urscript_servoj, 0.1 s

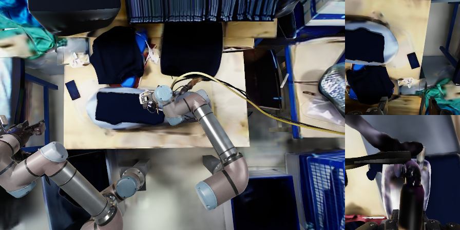R joints 115 -75 91 -115 -81 -43, 498 116 227, 8 21 -97, -93 36 0, 31. L joints 121 -99 71 -86 -103 29, 374 607 577, 47 0 -88, 2 100 1, 62. Camera 297 28 1543, 7 -1 -100, -6 -100 0
servoj([2.0044, -1.3079, 1.5835, -2.0033, -1.4179, -0.7506]) # right
rq_move(164) # right
servoj([2.1044, -1.7259, 1.2344, -1.4983, -1.7990, 0.5123]) # left
rq_move(75) # left

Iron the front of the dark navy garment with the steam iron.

servoj([2.0440, -1.2659, 1.5359, -1.9989, -1.4243, -0.7125]) # right
rq_move(254) # right
rq_move(76) # left
